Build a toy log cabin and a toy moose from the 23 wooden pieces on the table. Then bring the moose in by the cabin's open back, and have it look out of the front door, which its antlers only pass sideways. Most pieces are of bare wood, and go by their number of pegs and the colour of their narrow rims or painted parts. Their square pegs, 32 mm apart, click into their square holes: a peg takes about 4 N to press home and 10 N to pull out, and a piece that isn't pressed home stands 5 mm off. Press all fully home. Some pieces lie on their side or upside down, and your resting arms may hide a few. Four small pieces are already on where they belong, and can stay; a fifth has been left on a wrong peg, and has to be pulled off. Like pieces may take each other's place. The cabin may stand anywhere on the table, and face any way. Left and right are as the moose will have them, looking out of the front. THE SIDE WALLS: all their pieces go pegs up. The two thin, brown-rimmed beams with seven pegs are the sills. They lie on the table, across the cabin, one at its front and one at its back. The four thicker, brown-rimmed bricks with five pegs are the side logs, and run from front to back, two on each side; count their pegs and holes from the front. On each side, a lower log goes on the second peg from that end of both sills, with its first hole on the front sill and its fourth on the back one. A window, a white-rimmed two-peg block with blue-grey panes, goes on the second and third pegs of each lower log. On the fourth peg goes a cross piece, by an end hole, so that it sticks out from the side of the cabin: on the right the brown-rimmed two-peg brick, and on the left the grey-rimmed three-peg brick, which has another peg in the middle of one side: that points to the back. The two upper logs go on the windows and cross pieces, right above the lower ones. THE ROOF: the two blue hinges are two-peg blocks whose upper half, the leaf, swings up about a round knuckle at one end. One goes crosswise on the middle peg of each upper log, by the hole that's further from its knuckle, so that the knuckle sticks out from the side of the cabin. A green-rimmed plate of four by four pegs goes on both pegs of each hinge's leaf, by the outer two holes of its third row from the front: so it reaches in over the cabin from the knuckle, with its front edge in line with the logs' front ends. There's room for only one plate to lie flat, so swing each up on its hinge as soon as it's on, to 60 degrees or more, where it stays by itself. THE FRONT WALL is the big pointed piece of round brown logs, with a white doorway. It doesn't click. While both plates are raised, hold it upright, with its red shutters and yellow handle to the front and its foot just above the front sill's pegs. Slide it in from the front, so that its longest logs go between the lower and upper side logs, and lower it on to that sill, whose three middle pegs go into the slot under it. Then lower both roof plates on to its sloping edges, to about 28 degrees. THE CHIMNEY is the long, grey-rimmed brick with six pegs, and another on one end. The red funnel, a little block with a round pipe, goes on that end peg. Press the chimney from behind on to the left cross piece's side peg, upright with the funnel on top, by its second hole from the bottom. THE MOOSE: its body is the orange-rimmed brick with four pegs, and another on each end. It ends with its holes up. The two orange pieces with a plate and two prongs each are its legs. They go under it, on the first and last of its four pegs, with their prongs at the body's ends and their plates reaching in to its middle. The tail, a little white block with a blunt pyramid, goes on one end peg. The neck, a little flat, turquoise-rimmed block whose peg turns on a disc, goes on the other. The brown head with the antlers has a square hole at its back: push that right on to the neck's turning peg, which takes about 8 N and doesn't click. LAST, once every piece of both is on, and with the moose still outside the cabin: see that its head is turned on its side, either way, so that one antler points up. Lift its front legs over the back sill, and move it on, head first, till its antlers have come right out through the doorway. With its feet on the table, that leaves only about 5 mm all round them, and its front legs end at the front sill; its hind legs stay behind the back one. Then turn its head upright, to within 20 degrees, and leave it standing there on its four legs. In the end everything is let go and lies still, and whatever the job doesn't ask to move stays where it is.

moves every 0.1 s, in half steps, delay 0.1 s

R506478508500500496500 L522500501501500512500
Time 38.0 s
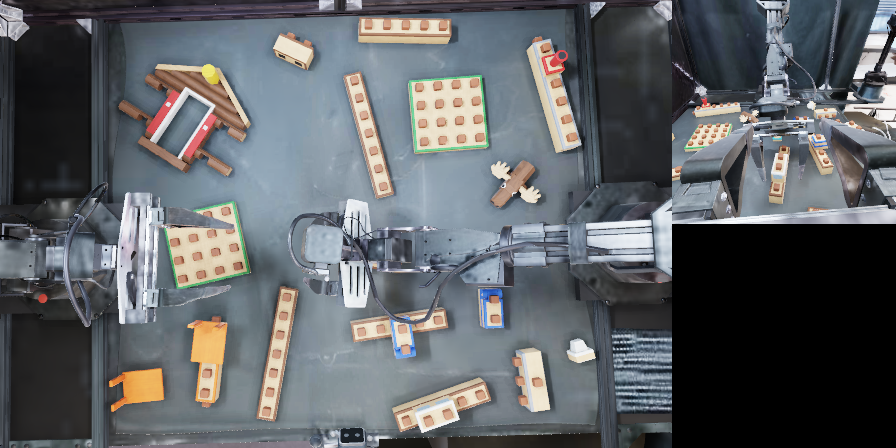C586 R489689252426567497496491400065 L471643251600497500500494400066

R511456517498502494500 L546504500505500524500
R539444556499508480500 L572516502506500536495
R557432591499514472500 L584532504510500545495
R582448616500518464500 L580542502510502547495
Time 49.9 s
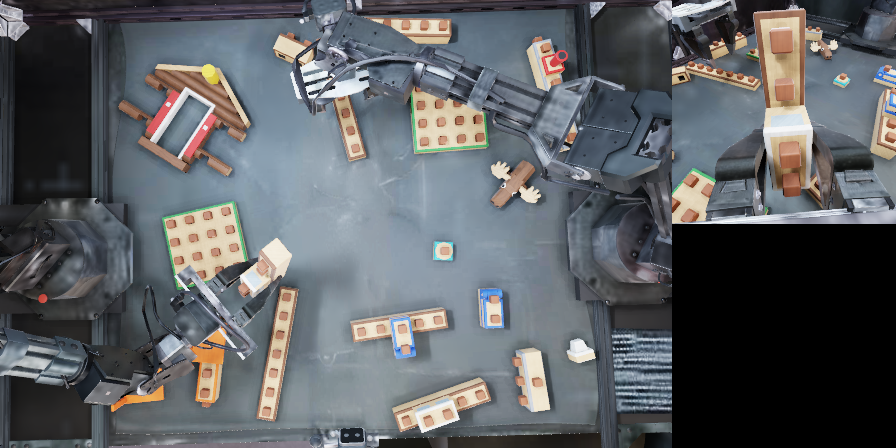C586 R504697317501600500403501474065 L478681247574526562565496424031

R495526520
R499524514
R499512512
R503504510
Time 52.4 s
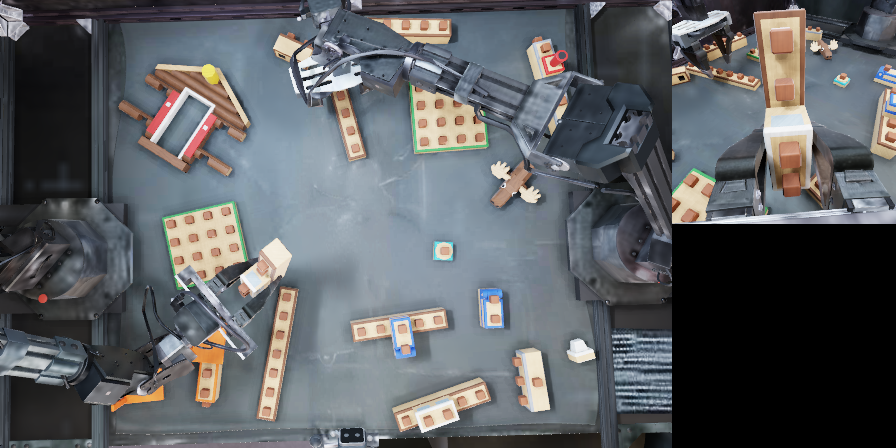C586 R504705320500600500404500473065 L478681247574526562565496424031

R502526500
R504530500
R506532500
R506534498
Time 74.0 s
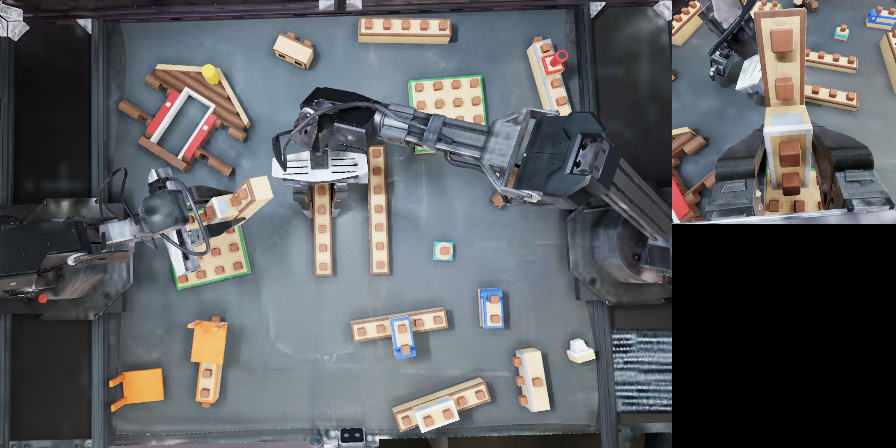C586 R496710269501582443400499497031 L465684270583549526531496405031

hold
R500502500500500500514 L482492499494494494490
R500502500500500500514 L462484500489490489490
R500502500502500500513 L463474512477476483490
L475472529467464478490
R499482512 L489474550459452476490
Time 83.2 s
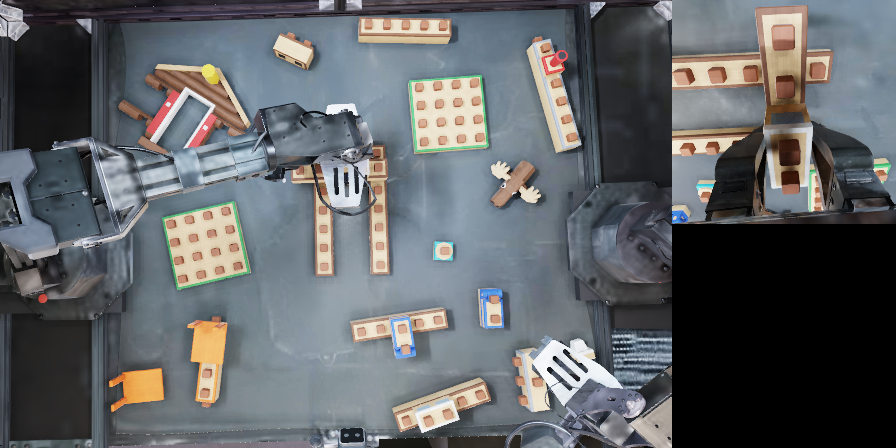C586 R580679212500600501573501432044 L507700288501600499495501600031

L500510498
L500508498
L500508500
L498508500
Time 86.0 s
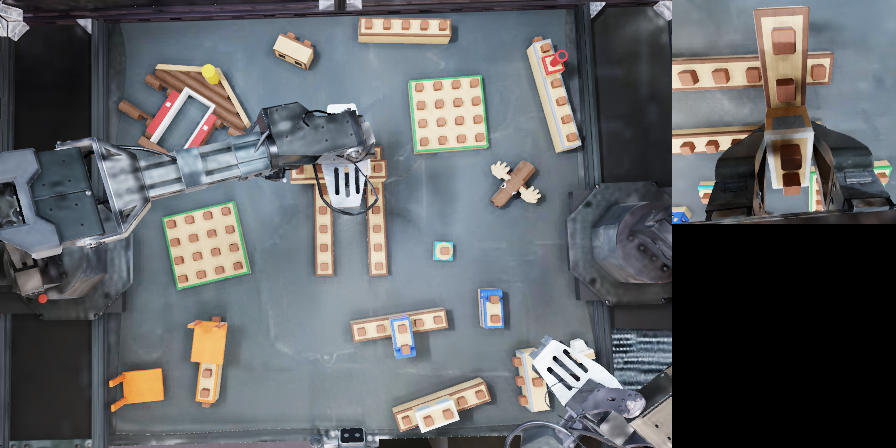C586 R580679212500600501573501432044 L507700287499600499495501600031

L506482498
L504484500
L504488500
L502494502
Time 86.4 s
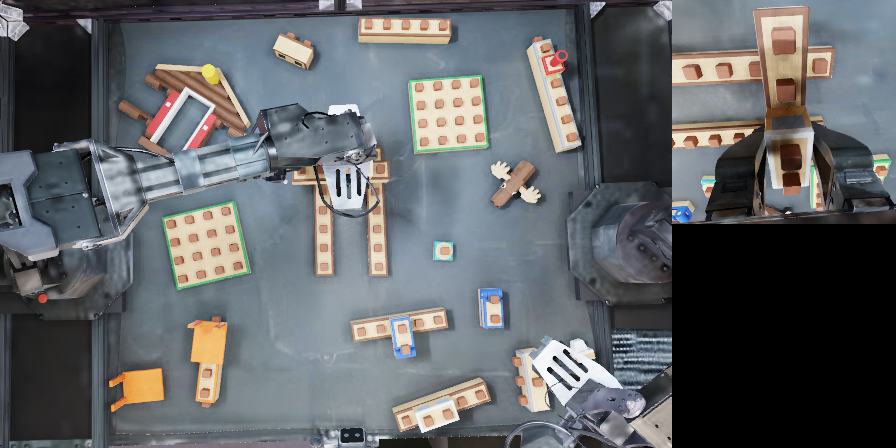C586 R580679212500600501573501432044 L508698287500600499495501600031

hold
hold
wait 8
R511492517498498502500 L500478502
R522484537500496500500 L498456500
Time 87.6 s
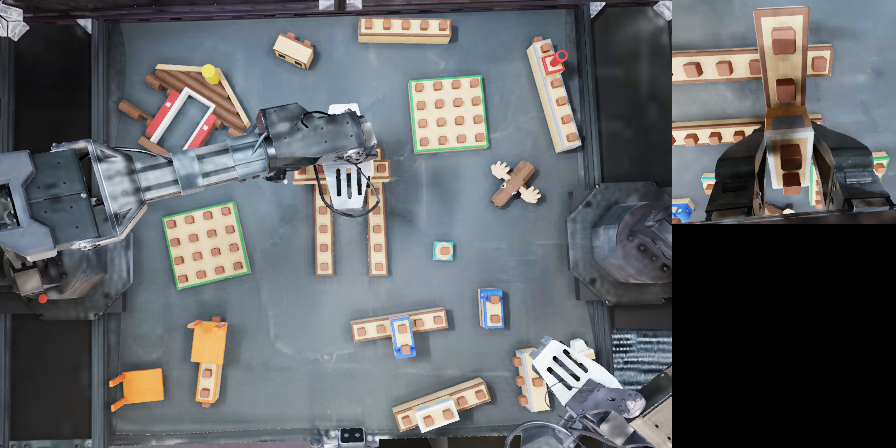C586 R581679212500600501573501432044 L508697287500600499495501600031

R495472560498482500506 L490450501494522498490
R460470576500468500506 L482460503490544496490
R412482576500464500508 L474480509486562491490
R381492562498464502506 L465490512483566489490
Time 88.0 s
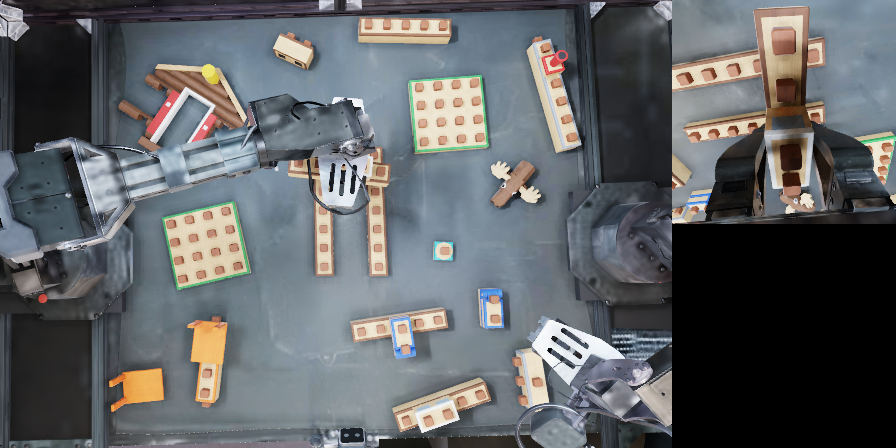C586 R576675223500600502585501448051 L507689286503600494520505598031

R363502555498466502508 L459500512483568487490
R359508555498468502506 L458504508485568485490
R361512561498472502508 L458508506487568481490
R365514565498474502506 L460508504487568479490
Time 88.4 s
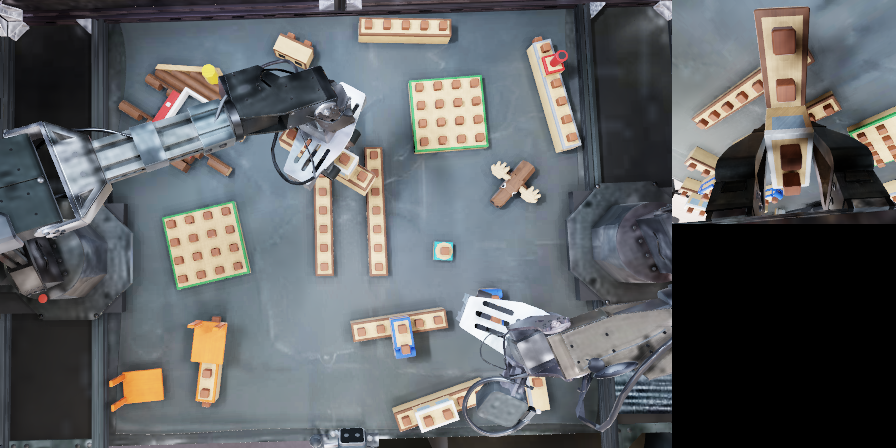C586 R553677233501600502595500469060 L500688287508598483561509578031

R368518571498476502500 L460508506489568477490
R372520578498476502500 L460508508489566475490
R376522584498478504500 L460508506491564472490
R379524588498480504500 L460508506494564470490
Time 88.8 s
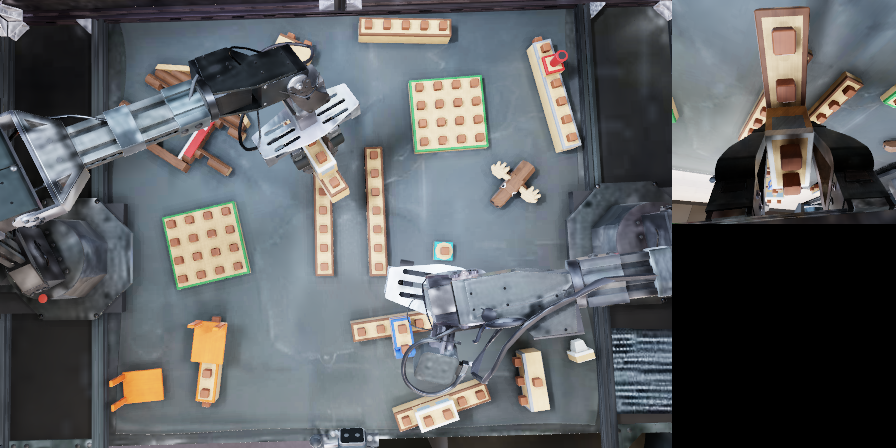C586 R531683246501600501599499487063 L494688288514595472590500543031

R381528588498482504500 L460510508498562468490
R383530590498484504500 L460510508498562464490
R388534584500488504500 L462510508500562462490
R392534581500490506500 L461510510502560462490
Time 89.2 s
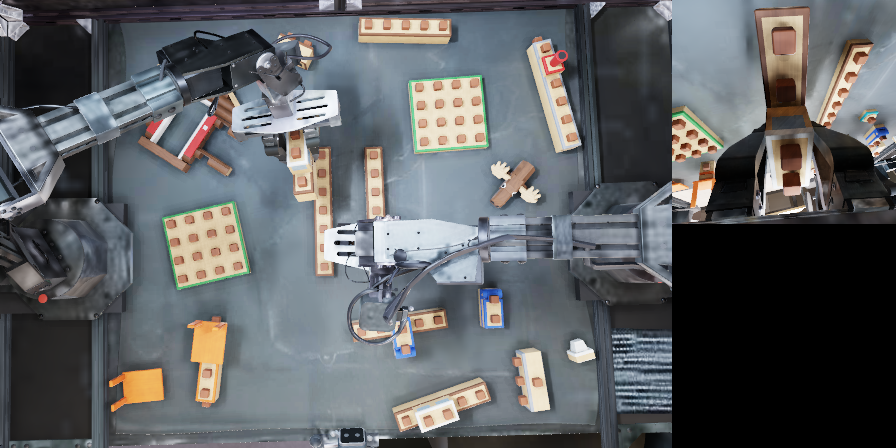C586 R511691260501600501600499498063 L488688289522591465597478503031

R409530561500492504500 L464510508506558458490
R423528548500494504500 L464510508506556458490
R442520529 L466508508508554456490
R455516520 L468510508510554454490
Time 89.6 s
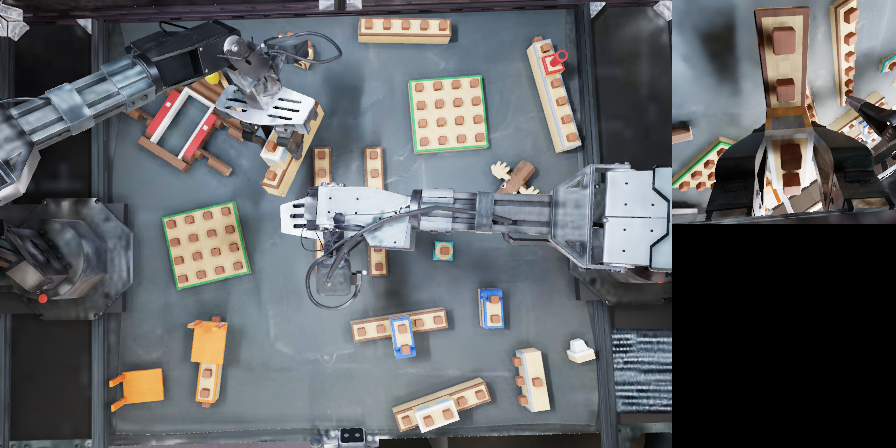C586 R498699268501600501600499503063 L482688290531586459582454465031

R473512513 L470510506512552453490
R485510513 L472508507512550453490
R491498512 L474506507517548451490
R494488510 L476504507519548449490
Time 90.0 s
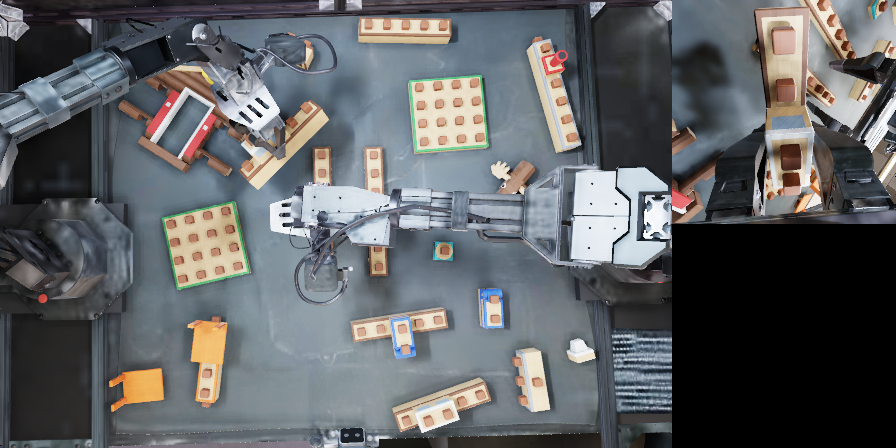C586 R495704268500600501600500504063 L477688292541579455548439436031

R497484512 L476504505521544449490
R497484512 L480504505521542447490
R497482510 L482500505523540447490
R497482510 L482500503523536449490
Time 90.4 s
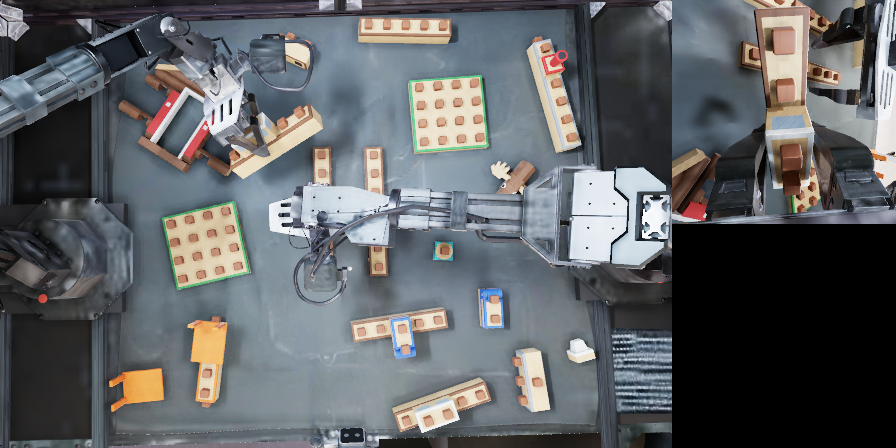C586 R495704268500600501600500504063 L473687294552571453505443418031

R497484510 L484498501520530453490
R498486506 L486498499518526457490
R498484502 L490498499518522461490
R498488500 L490498499518520465490
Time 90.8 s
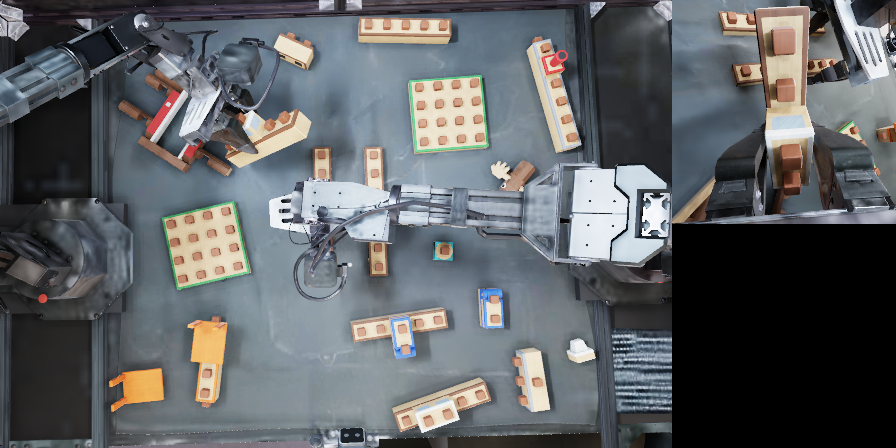C586 R495704270500600501600500503063 L471686295562563453474460412031

R496488500 L492498498516516469490
R498494498 L490498497513514471490
R500496500 L492498498511512473490
L492498498509510474490
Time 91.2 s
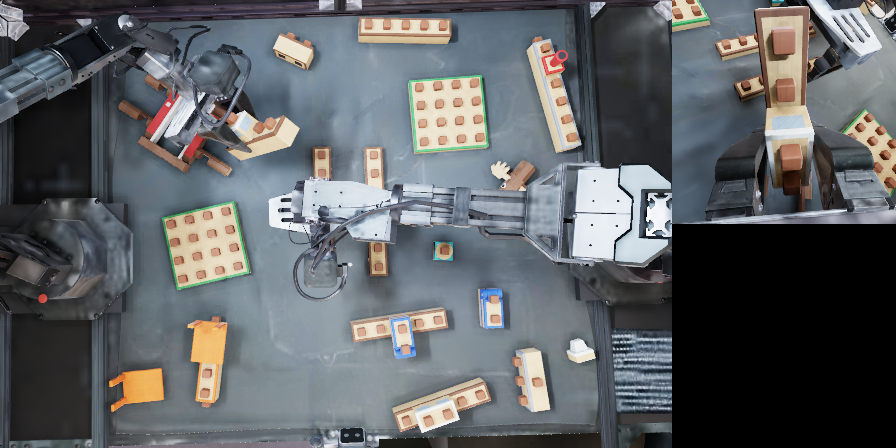C586 R495703270499600501600501503063 L469684295567557453458477412031

L492500496509510476490
L492500498511508477490
L492498498511508477490
L492500498509506478490
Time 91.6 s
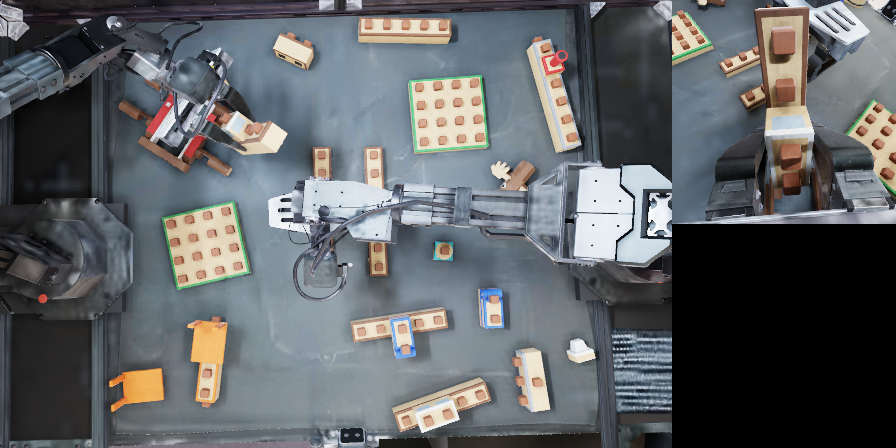C586 R495702270499600501600501503063 L468682295572552453449493414031

L494502496505504486490
L496506496498500494490
L498508496494498498490
L498508496494498498490
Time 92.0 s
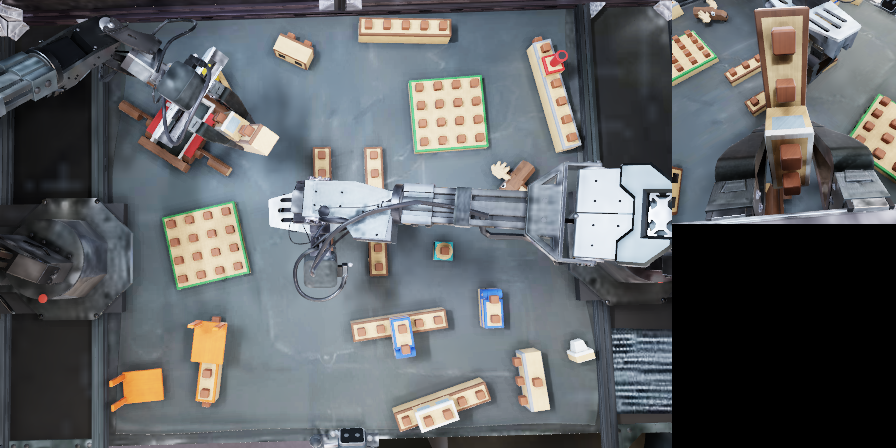C586 R495702270499600501600501503063 L468682296573550454447500415031

L498510494494498498490
L498510496494498500490
L498510496
L498508498
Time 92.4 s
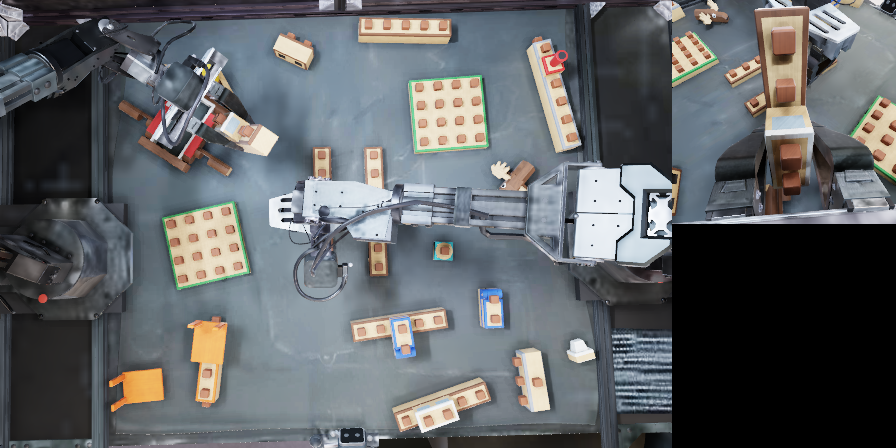C586 R495702269499600501600501503063 L468682295574549454447499415031

L498506498
L500504498
hold
hold
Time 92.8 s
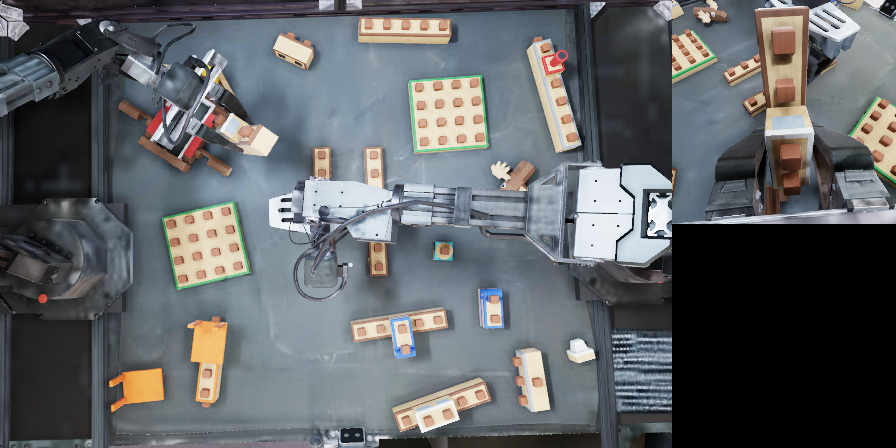C586 R495702269499600501600501503063 L468682295574548453448498415031

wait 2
R500516502
R504528502
R504534502500500498500
R506530502
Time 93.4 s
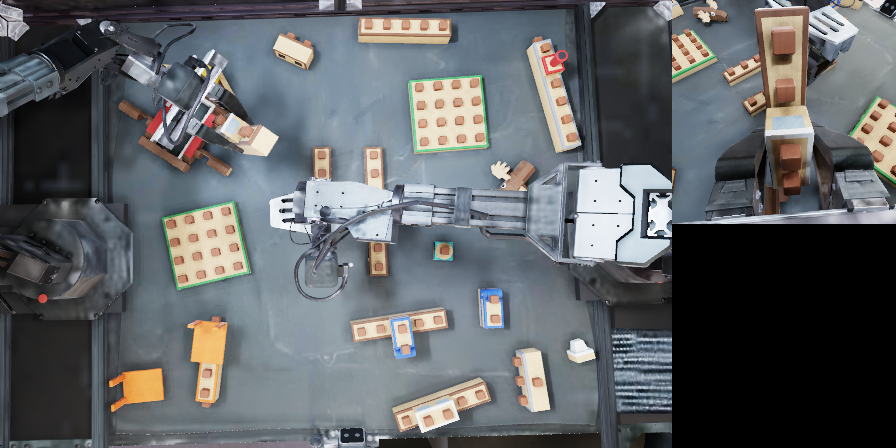C586 R495704270498600501600502503063 L468683295574548453448498415031

R504530502
R506534502
R506538502
R506538502
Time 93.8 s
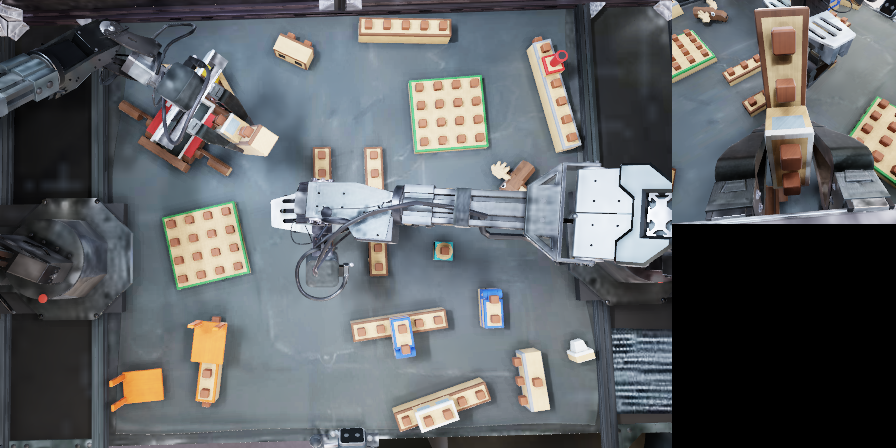C586 R495706270497600501600503503063 L468683295574548453448498415031

R506542502498502494500
R506534500
R504528500
R500520498500500498500
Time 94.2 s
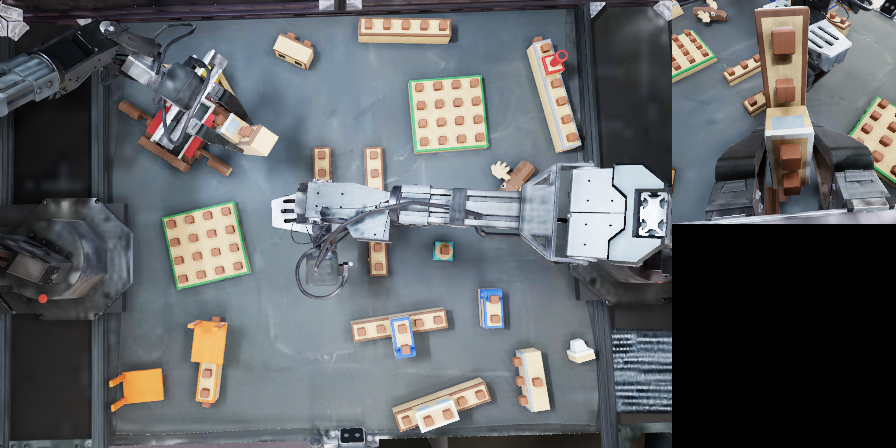C586 R495708270498600501600502503063 L468683295574548453448498415031

R500518500
R502518500
R504518500
R504516498
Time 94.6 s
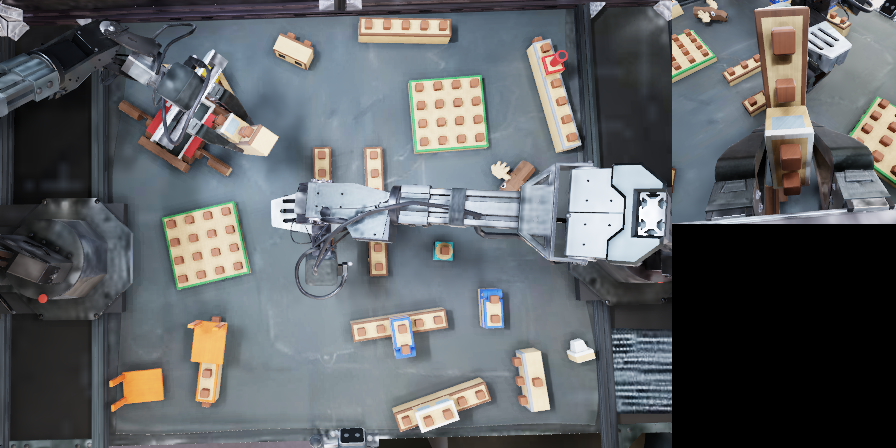C586 R494709270497600501600503503063 L468683295574548453448498415031

R504516498
R504516500
R504512498
R502508500
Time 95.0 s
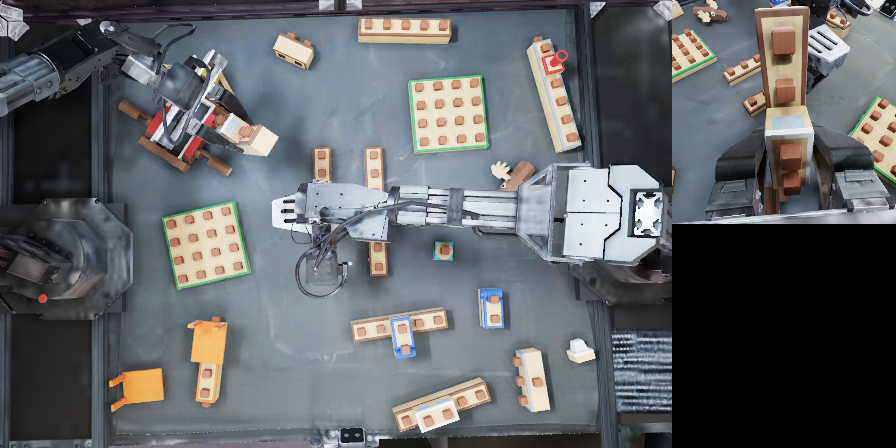C586 R495710270498600501600502503063 L468683295574548453448498415031

hold
hold
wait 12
R500500500500500500460
R500502500500500498460
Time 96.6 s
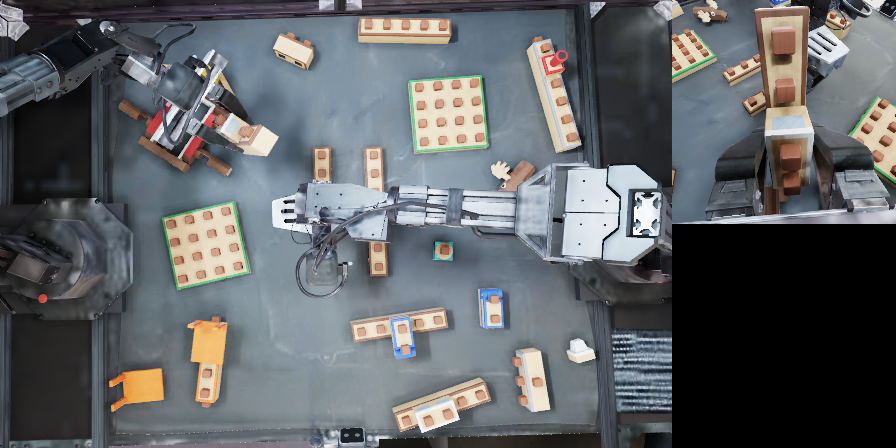C586 R495710270499600501600501503051 L468683295574548453448498415031

R498500500500500500460
R500494498500500502468
R500494498500500502470
R498494500500500502470
